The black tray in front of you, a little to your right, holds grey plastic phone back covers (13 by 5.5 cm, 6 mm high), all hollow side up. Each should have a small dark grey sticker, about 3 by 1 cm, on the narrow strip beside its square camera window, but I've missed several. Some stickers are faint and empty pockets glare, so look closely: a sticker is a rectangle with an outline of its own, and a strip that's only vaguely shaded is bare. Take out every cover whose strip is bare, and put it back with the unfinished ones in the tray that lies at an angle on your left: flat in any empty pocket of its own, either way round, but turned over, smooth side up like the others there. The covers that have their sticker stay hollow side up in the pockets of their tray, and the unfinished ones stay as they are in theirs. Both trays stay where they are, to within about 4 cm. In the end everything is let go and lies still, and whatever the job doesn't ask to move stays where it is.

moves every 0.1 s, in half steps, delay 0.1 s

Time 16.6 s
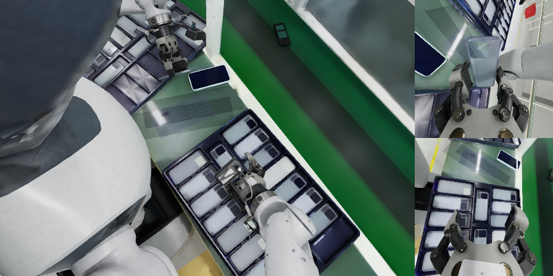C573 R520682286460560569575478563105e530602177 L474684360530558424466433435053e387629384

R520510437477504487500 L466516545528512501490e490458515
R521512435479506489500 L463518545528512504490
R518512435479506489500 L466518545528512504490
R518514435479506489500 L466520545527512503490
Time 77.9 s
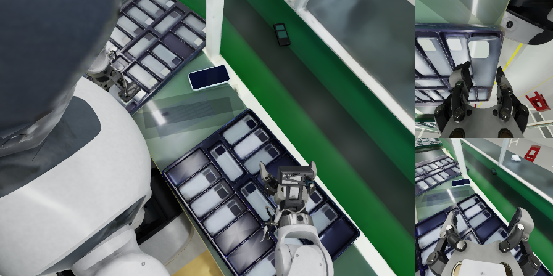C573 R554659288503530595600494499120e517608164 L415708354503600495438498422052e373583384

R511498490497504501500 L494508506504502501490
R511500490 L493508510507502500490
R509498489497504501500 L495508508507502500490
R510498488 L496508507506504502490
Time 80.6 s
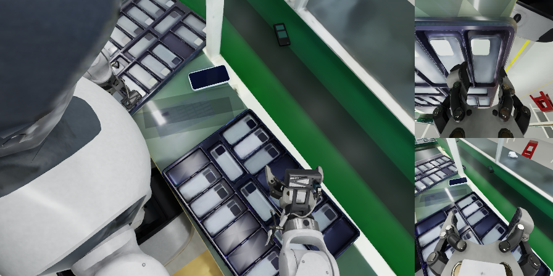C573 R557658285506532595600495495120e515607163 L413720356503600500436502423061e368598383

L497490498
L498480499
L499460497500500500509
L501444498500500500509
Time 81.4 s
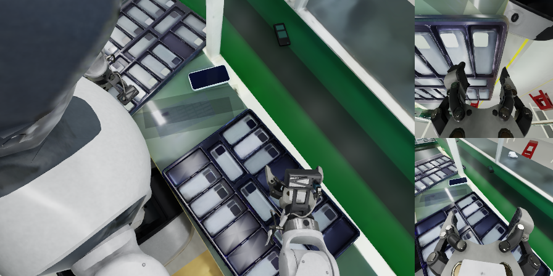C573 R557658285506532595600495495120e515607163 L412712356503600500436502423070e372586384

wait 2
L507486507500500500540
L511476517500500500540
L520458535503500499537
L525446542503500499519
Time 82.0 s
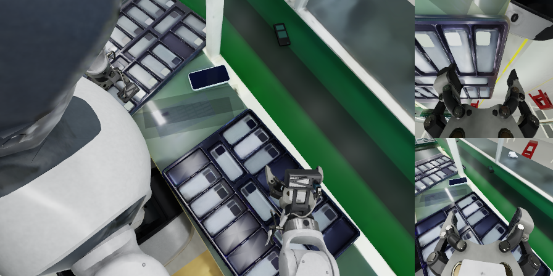C573 R557658285506532595600495495120e515607163 L413708357502600500436501423107e373582384

L530442549503502499508
L530442549
L526452541
L519464534
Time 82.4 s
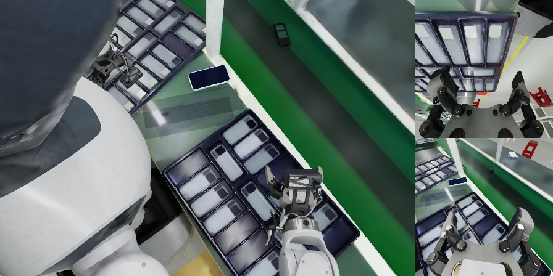C573 R557658285506532595600495495120e515607163 L418697365501600500436501423120e376570381

L510482518
L505494510
hold
hold
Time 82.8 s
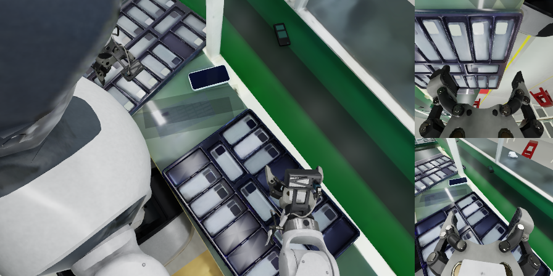C573 R557658285506532595600495495120e515607163 L420694368502600501436502423120e377566379

hold
hold
hold
hold
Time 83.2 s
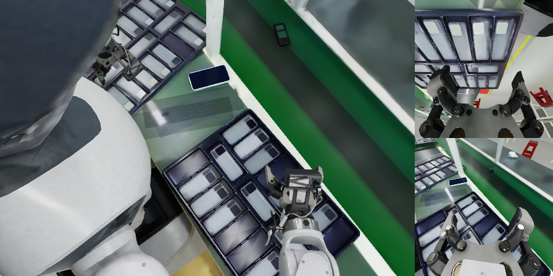C573 R557658285506532595600495495120e515607163 L420694368502600501436502423120e377566379

hold
hold
hold
hold
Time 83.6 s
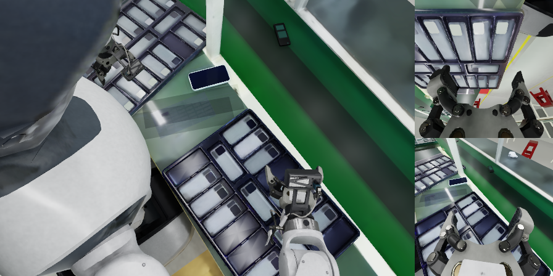C573 R557658285506532595600495495120e515607163 L420694368502600501436502423120e377566379

hold
hold
hold
hold
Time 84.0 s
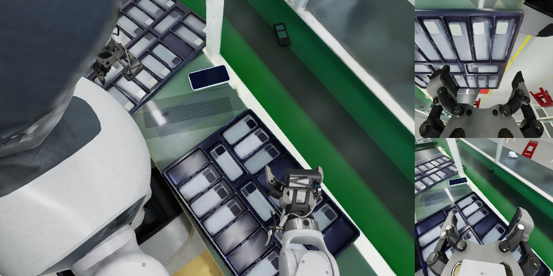C573 R557658285506532595600495495120e515607163 L420694368502600501436502423120e377566379

done
